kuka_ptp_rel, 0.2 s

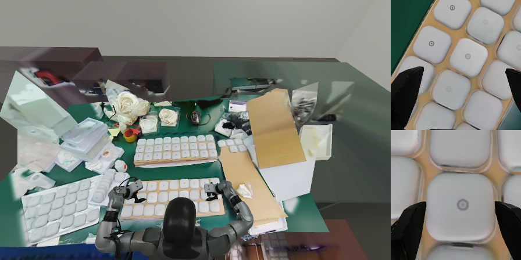R joints -53 -58 45 9 22 7 69, 267 -108 25, -7 62 -78, 100 9 -1, 64. L joints 19 89 40 -6 -37 31 -75, 223 278 122, 30 -48 -82, -85 -53 1, 81. Camera -48 -43 1029, 65 3 -76, 5 -100 1

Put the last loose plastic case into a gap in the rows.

R: PTP_REL {A1 0.03, A2 -0.03, A3 0.01, A4 0.00, A5 0.07, A6 0.00, A7 -0.12}
R: GRIP(76.1)
L: GRIP(81.5)
